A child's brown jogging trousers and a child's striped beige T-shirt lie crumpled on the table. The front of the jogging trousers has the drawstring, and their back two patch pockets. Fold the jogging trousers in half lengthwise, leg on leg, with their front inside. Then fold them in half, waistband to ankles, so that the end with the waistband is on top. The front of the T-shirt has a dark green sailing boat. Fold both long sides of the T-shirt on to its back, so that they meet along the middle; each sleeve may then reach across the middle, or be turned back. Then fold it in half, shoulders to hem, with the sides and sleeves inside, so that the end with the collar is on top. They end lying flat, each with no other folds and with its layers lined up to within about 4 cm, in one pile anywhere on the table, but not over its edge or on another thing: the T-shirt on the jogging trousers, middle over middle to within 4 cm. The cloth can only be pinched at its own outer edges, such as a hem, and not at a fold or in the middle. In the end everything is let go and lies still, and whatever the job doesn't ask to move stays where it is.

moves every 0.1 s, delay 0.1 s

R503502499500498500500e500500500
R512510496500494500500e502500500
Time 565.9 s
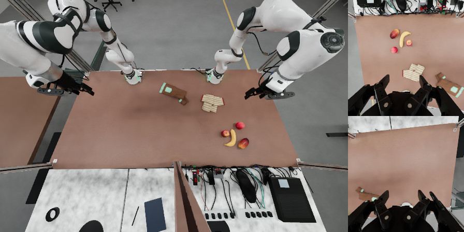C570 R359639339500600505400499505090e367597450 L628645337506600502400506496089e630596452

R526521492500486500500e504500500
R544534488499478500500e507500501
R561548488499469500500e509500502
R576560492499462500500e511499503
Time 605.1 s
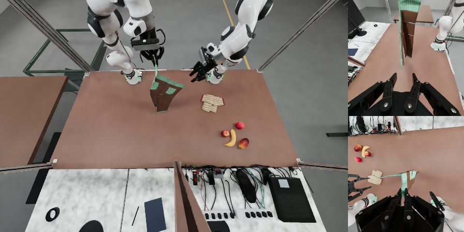C570 R471615376508599493400508497012e388599450 L527647378438578491483498598050e633595486

L464516478503497497500
L474515482503499498500
L479515485
L483515486
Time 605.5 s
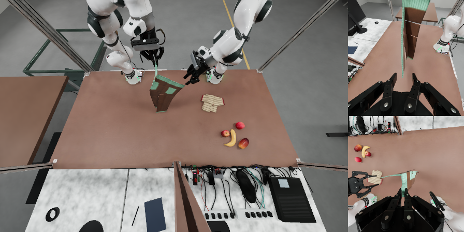C570 R471615376508599493400508497012e388599450 L518650374440580490479496598050e629594479

L485515488
L486513489
L487513490
L488512491
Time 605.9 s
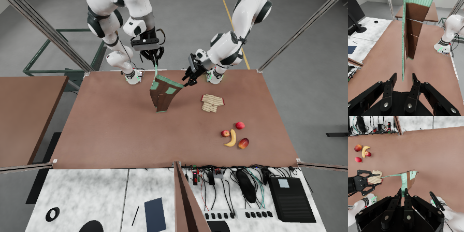C570 R471615376508599493400508497012e388599450 L516653373440580490479496598050e627594476

L488512491
L488512491
L488512492
L489512492
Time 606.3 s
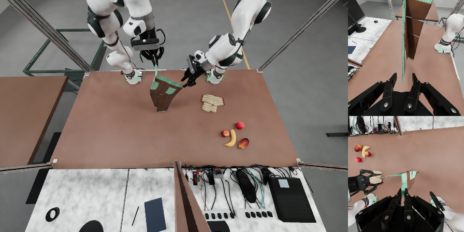C570 R471615376508599493400508497012e388599450 L514655373441580490479496598050e626594475

L490510492
L491508493
L492507493
L493506493
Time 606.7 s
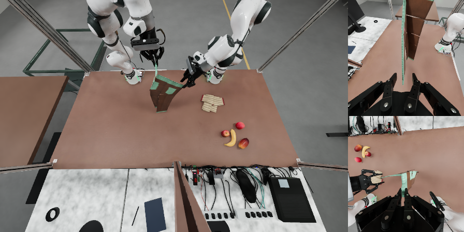C570 R471615376508599493400508497012e388599450 L513656372441580490479496598050e626594474

L493506493
L493506493
L493505494
L494504495
L495501497
L498500499
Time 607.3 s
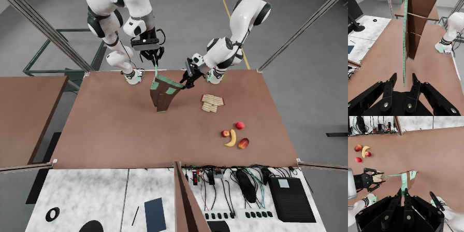C570 R471615376508599493400508497012e388599450 L512658371441580492479495598050e625594471

L500498501
L502498502
L503499502
L504499502
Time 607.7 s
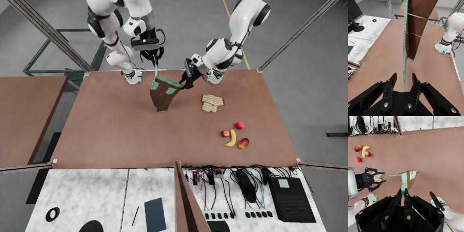C570 R471615376508599493400508497012e388599450 L511658370441580492480495598050e624594470

L504499502
L503500502
L503500502
L503500503
L503500503
L503500503
L503500503
L503500502
